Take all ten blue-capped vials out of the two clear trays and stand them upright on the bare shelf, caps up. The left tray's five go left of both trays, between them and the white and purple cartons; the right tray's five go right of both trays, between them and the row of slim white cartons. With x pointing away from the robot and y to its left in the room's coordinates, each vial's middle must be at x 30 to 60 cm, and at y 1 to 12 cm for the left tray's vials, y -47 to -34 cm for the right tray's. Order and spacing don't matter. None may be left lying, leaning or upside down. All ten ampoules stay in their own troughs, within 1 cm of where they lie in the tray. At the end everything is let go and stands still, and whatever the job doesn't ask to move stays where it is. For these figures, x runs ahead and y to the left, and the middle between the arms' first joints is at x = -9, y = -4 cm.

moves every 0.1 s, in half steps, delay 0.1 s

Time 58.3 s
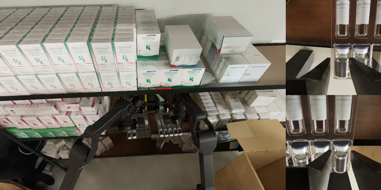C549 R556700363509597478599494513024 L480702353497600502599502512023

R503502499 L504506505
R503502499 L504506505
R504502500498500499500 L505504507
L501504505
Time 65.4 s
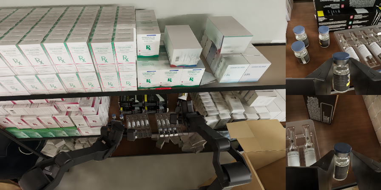C549 R566692373517577562598488487016 L470698362513551585599498486016

R510506527526506499490 L489500503536508498500
R510508527526506499490 L489502503533506498500
R508510526526506499490 L493502505531506499500
R508508526524506498490 L493506505526506499500
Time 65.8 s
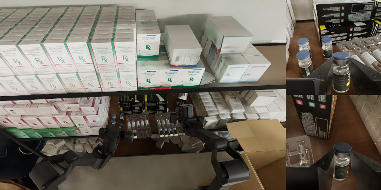C549 R569695379522563575598490480016 L468699364518527595598501481016

R508506523522504499490 L495504504522506499500
R506506517516504500490 L496502502515504497500
R505504515514504499490 L497504501512502500500
R507504516514504499490 L496508502507502500500
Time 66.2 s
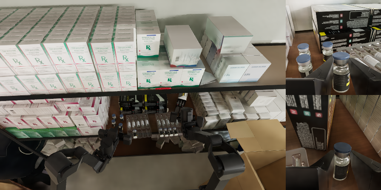C549 R570696382524553581597492477016 L467699365522516596598502478016

R504504516514502499490 L496508502506502501500
R503504511510502499490 L499504502
R507504508509502500490 L499504502
R506504510509502500490 L499506502
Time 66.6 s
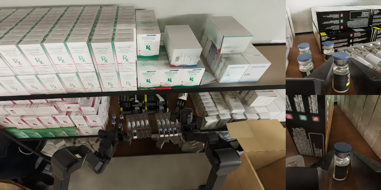C549 R571697384526546585596493474016 L467701365522513597597503477016

R505504512509502500490 L499504502
R503504511510502499490 L501504503
R503502511510502499490 L502504501
R502502508507502500490 L501502503504500498500
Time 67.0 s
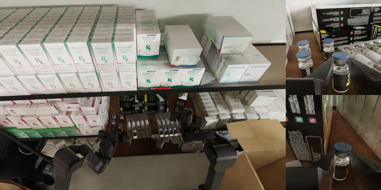C549 R571698386527540588596495473016 L467703366522513597597503477016

R502502508507502500490 L499504502
R502504508507502500490 L500504500
R504500509507502500490 L500504500
R502502508507500500490 L500504500
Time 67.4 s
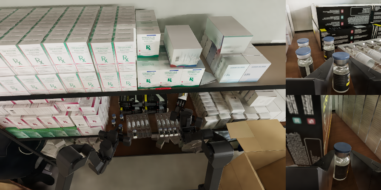C549 R572699388528536589596496472016 L466704366522512597597503477016

R503500506
R501502503 L501502503
R499508502 L499502502
R501508503 L498508499
